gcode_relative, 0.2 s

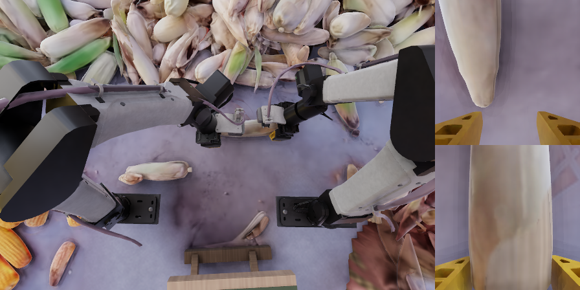R 267 -178 37, -5 42 -91, 100 9 -1, 56. L 225 10 81, -3 -25 -97, -100 -3 4, 41. Camera 54 -5 660, 23 2 -97, 2 -100 -1

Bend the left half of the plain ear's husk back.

T1 G91 G1 X1.0 Y-6.4 Z-0.7 A0.0 B0.0 C0.0 S54.0
T2 G91 G1 X-1.3 Y-5.8 Z-3.9 A0.2 B0.0 C0.4 S39.9
